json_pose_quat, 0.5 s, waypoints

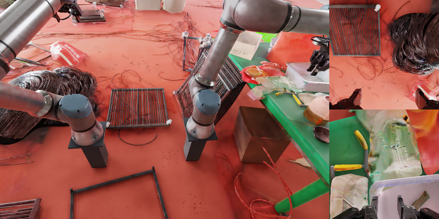R 108 -873 602, 0 0 -100, 98 -22 0, 34. L 376 355 734, 50 -1 -87, 1 100 0, 87. Camera -571 2 1057, 69 -11 -71, -11 -99 6
{"right": {"position": [0.108, -0.873, 0.602], "rotation": [0.001, 0.780, 0.626, 0.001], "gripper": 0.034}, "left": {"position": [0.376, 0.355, 0.734], "rotation": [0.258, 0.007, 0.966, -0.003], "gripper": 0.087}}

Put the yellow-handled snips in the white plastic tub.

{"right": {"position": [0.074, -0.743, 0.520], "rotation": [0.001, 0.574, 0.819, 0.002]}}
